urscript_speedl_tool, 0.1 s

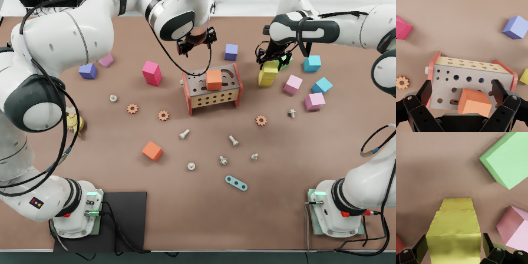R 336 945 665, -2 97 -25, 100 0 -9, 80. L -4 766 623, 4 98 19, 93 -11 35, 88. Camera 1040, 0 94 35, 100 0 0

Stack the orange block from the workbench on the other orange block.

speedl(in_tool([0.000, 0.000, 0.000, 0.00, 0.00, 0.00]), a=5) # right
rq_move(25) # right
speedl(in_tool([-0.127, 0.064, 0.013, 0.05, 0.13, 0.38]), a=5) # left
rq_move(0) # left
